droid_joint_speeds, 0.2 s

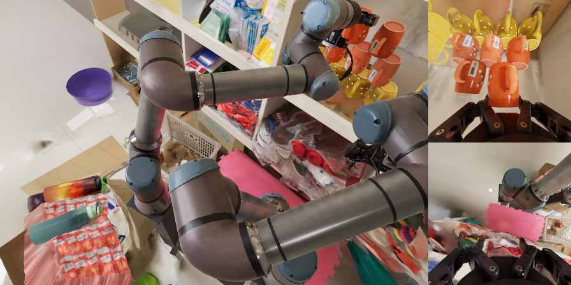R joints 45 -125 105 -70 -90 -45, 253 -344 1077, 0 0 -100, -1 100 0, 88. L joints 39 -72 72 -157 -61 -18, 695 -157 1261, 88 -31 -35, 30 95 -10, 65. Camera -248 -144 1723, 49 28 -82, 49 -87 0

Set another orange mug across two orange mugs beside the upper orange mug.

[0.00, 0.00, 0.00, 0.00, 0.00, 0.00, 0.00, -0.01, 0.08, -0.14, 0.17, 0.06, 0.00, 0.72]
